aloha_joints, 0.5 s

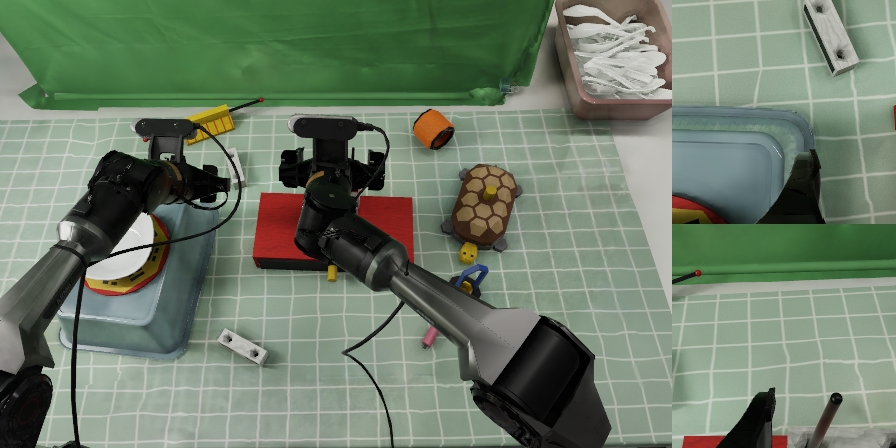R joints 49 111 -96 -53 52 73, 435 -10 224, 80 -2 -61, -2 -100 1, 98. L joints -15 94 -75 11 44 -21, 420 213 174, 54 -2 -84, -4 -100 0, 52. Camera 6 -30 848, 45 2 -89, 2 -100 -2
[-0.265, 1.632, -1.311, 0.184, 0.769, -0.368, 0.52, 0.847, 1.937, -1.674, -0.918, 0.899, 1.280, 0.98]

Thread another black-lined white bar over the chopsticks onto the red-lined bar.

[-0.311, 1.940, -1.617, 0.334, 0.860, -0.708, 0.53, 0.869, 1.822, -1.601, -0.870, 0.931, 1.231, 0.99]
